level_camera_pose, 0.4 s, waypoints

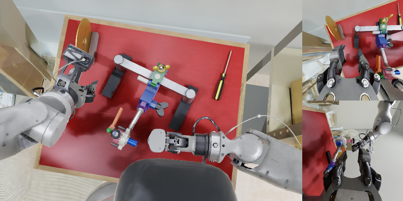R 1 1042 68, -100 1 8, -1 -100 0, 35. L -170 1039 230, 27 79 55, 89 2 -46, 34. Camera 1255, 0 99 17, 100 0 0
R500760267400501508499400500035 L458760307527579555589502454034

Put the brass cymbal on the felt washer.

R500760267400501508499400500036 L444778331520563575598487485034
